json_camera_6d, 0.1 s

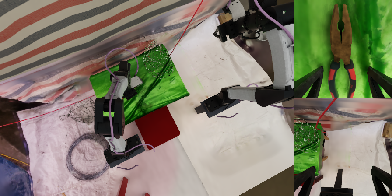R 337 -296 709, -22 -22 95, 87 -48 9, 89. L -114 -41 973, 0 20 98, 60 79 -16, 70. Camera 1387, 0 -17 -99
{"right": {"position": [0.337, -0.296, 0.709], "rotation": [-0.430, -0.852, -0.299, 0.875, -0.475, 0.095], "gripper": 0.089}, "left": {"position": [-0.114, -0.041, 0.973], "rotation": [0.803, -0.584, 0.119, 0.596, 0.786, -0.165], "gripper": 0.070}}

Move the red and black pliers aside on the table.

{"right": {"position": [0.339, -0.300, 0.705], "rotation": [-0.405, -0.852, -0.331, 0.887, -0.454, 0.083], "gripper": 0.089}, "left": {"position": [-0.115, -0.046, 0.975], "rotation": [0.802, -0.587, 0.109, 0.597, 0.789, -0.145], "gripper": 0.070}}
